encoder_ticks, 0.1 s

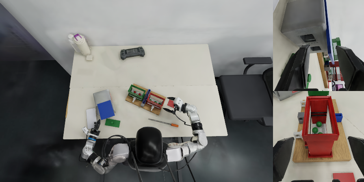R joints -33 -65 21 10 52 10 59, 308 -142 124, 35 84 -41, 92 -39 -3, 75. L joints 20 31 54 11 -89 64 -35, 180 322 75, 96 -25 -14, 7 -26 96, 33. Camera 36 51 1104, 34 2 -94, 3 -100 -1
1675,1305,2282,2156,2638,2163,2720,75,2272,2397,2657,2174,1035,2772,1650,33

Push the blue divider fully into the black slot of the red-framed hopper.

1675,1305,2282,2156,2638,2163,2720,76,2279,2330,2675,2153,954,2794,1701,32
